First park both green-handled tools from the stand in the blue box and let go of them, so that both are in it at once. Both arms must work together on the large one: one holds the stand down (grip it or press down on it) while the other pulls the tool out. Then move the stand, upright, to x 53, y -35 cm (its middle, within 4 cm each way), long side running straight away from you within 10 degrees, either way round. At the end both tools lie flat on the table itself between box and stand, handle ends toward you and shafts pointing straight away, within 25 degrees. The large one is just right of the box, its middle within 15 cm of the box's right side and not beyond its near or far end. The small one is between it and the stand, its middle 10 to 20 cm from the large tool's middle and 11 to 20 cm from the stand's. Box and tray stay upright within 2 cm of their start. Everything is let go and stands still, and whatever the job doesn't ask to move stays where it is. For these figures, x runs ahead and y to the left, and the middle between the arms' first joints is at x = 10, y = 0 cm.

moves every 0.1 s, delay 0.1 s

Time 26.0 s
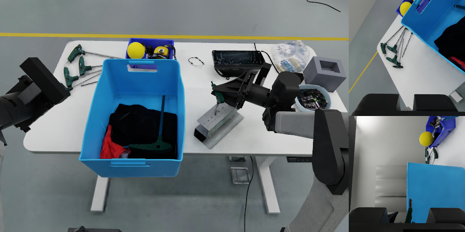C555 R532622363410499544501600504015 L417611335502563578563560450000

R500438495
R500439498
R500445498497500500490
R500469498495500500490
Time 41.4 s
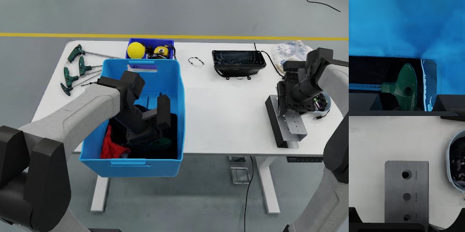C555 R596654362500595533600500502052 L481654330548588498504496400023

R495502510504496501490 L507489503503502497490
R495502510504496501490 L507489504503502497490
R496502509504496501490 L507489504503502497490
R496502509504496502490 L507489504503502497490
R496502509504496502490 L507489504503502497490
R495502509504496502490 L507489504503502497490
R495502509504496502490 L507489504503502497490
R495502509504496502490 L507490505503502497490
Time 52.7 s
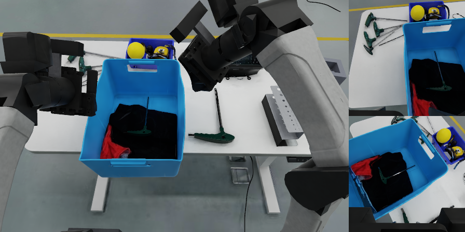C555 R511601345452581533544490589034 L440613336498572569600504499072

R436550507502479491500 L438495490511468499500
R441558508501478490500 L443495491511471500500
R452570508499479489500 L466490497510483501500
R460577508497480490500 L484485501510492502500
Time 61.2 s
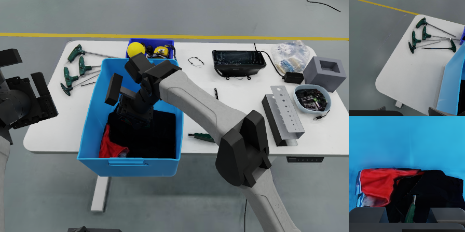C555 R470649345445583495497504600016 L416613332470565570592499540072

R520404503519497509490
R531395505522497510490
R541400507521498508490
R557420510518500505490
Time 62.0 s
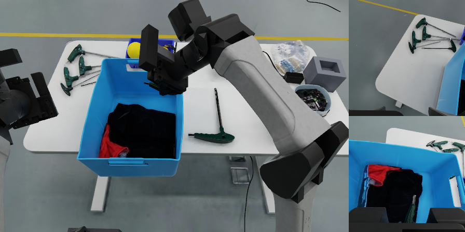C555 R495610348437576516497477597016 L416613332470565570592499540072

R575504499499497496490
R570515498498495496490
R567522498497494496490
R562528496496493497490
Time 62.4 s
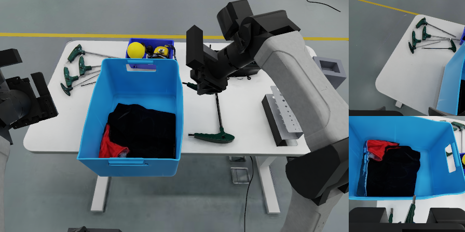C555 R520615350442580514499482598016 L416613332470565570592499540072

R558531497496493498490
R555535497497492499490
R553539498497492500490
R551545499497492501490
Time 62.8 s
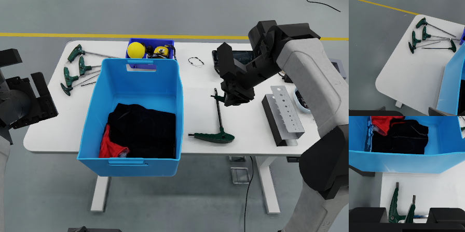C555 R541627350444583505497491600015 L416613332470565570592499540072

R549550501496492501490
R545557501496491502490
R541560502497490503490
R530559502499489505490
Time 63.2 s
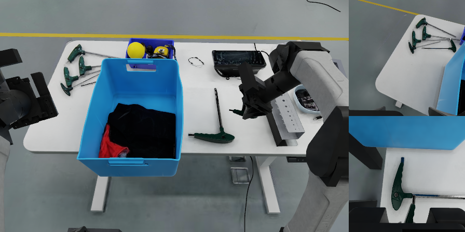C555 R558644350444583496493500600015 L416613332470565570592499540072

R520557504501488506490
R508545506504490505490
R502534507505493504490
R499523508506496503490
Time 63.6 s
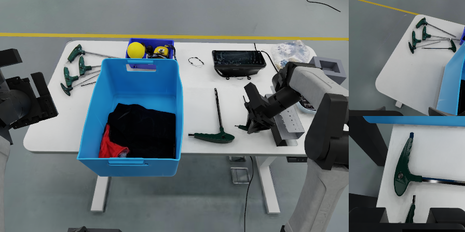C555 R565662348441580486485506599015 L416613332470565570592499540072

R499519509506497502490
R500515506504498501490
R500511504
R500507502
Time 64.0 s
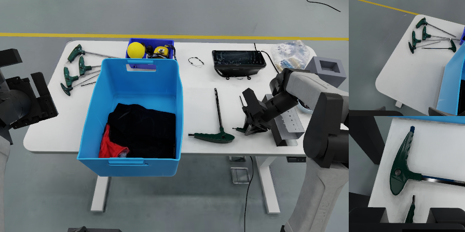C555 R565667350440579488482501598015 L416613332470565570592499540072

R500506500
R500505499
R500505499
R500505499
R500505499
R500505499
R500505499
R500505499
R500505499
R500505499
R500505499
R500505499
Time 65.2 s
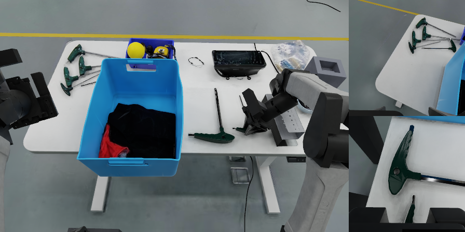C555 R565667350440579489482500598015 L416613332470565570592499540072

R500505499
R501505499
R501505499
R501501500
R502497500
R502496500500500500521
R502496500500500500521
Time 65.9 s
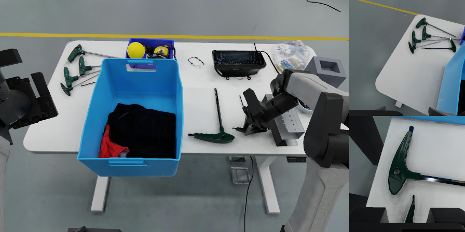C555 R565667350439579489482500598015 L416613332470565570592499540072

R501495500500500500521
R501495493496500498500
R502483492496500498500
R502471493496500498500
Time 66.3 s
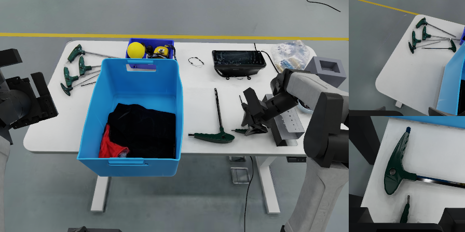C555 R564667352438578491482496598037 L416613332470565570592499540072

R510454494499513494507
R516439496503525489507
R526432488506536486512
R534429483508543484507
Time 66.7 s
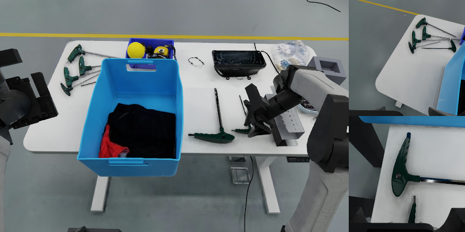C555 R565659348441580494492502600046 L416613332470565570592499540072

R541438480509548486512
R544448479509550487506
R544457478509551489511
R544459479511551490506
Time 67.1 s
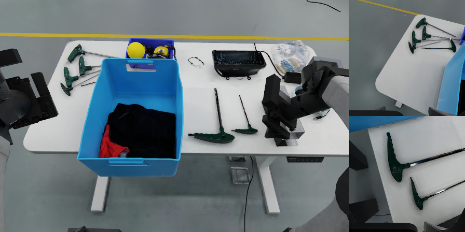C555 R574643339456587522534493594061 L416613332470565570592499540072

R545461478513551492510
R546462478515551493505
R546464477517550494506
R545464477518550494500
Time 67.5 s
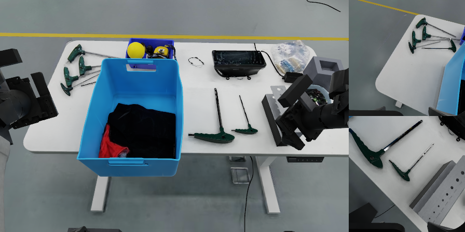C555 R585635330480587546572481567072 L416613332470565570592499540072

R544465475520549495500
R544465475522549496500
R542466474523547496500
R540466474524545496500
